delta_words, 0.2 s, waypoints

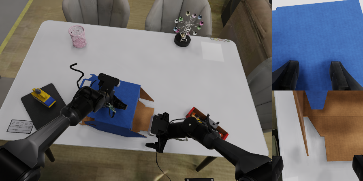R 133 756 239, -53 83 17, 23 -5 97, 89. L -39 672 352, 24 85 47, 91 -4 -41, 39. Camera 814, 8 86 51, 100 -9 0

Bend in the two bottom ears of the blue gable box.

R left 24 down 12 away 14 tipnear 2 tipleft 1 open 1 L left 12 down 26 near 7 tipnear 4 tipleft 4 open 1
